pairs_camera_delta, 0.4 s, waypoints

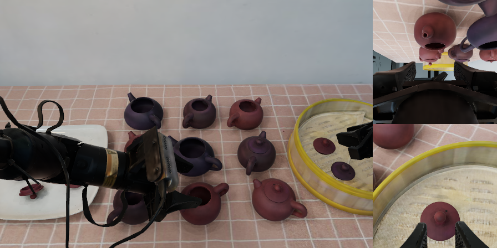R 311 22 594, -35 0 94, 87 -37 33, 21. L 4 103 530, 84 26 48, -17 -72 67, 64. Camera 554, -1 -69 -73

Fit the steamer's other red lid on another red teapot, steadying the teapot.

R: position x=-13 y=+19 z=+53 rotation rx=+0.2 ry=+0.1 rz=-0.1 grip=-1 | L: position x=+0 y=+0 z=+0 rotation rx=+0.2 ry=+0.0 rz=-0.1 grip=-1
